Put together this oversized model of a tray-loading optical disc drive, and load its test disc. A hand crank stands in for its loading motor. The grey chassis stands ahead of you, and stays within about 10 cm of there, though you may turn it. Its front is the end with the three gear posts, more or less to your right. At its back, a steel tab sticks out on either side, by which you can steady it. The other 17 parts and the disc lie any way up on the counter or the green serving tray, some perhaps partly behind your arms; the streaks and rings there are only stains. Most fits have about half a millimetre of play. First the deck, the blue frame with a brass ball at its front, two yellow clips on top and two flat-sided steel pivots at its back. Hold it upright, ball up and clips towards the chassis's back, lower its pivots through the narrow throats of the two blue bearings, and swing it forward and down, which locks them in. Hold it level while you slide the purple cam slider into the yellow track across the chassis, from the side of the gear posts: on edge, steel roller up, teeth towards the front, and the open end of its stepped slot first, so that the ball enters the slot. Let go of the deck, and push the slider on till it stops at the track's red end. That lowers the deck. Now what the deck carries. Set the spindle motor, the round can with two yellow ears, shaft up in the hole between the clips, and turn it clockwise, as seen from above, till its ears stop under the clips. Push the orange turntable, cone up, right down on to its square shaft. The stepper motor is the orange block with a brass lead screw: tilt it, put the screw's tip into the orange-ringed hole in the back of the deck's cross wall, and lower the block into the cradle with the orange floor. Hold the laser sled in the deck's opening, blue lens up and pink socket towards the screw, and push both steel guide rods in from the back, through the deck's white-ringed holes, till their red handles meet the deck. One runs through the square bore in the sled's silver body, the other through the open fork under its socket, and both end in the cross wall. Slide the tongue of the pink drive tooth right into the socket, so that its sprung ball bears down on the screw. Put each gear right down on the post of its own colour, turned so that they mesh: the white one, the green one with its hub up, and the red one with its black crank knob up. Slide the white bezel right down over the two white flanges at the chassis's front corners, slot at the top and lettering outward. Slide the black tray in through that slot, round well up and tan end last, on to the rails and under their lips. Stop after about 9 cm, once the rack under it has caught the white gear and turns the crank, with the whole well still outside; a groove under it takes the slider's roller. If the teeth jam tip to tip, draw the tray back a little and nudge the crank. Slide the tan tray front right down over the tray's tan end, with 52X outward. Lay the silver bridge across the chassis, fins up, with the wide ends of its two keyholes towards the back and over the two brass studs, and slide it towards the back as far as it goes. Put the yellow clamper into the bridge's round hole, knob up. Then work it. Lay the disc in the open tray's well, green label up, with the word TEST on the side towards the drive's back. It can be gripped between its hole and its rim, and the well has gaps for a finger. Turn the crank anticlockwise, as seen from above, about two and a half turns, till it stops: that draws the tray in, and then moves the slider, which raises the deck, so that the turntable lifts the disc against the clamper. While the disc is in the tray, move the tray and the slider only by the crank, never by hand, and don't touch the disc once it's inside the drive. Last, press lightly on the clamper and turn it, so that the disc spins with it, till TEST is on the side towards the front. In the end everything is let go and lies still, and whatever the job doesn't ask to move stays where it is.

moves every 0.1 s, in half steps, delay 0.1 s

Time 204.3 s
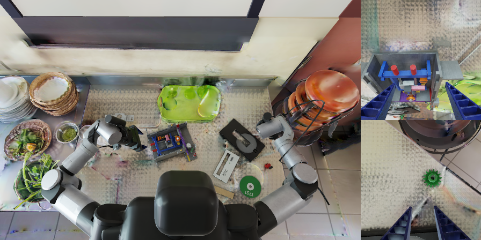C566 R636782359536587534567501426035e614695277 L458771340538592513465501594077e392709275

R536506504501494496500e499516496
R509502502
hold
hold
hold
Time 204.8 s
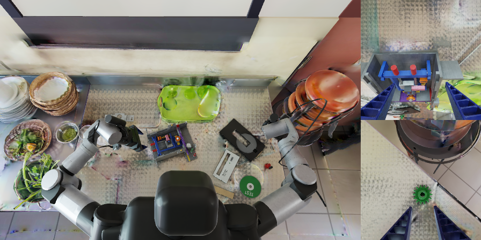C566 R641783360537586535569500428035e613698276 L458771340538592513465501594077e392709275

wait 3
R502504501500502500505
R505508505502504500505
R506510507502506500500
R505508503
R505508503
R507510504500502498500
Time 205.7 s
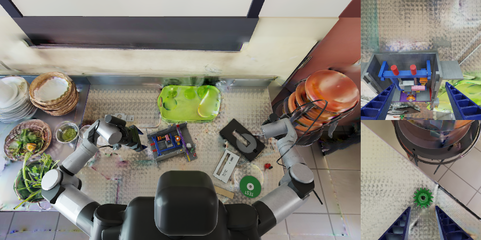C566 R642785361538586535567501426039e612699278 L458771340538592513465501594077e392709275

R505512505
R505508503
R505508503
R505510503
R505512503
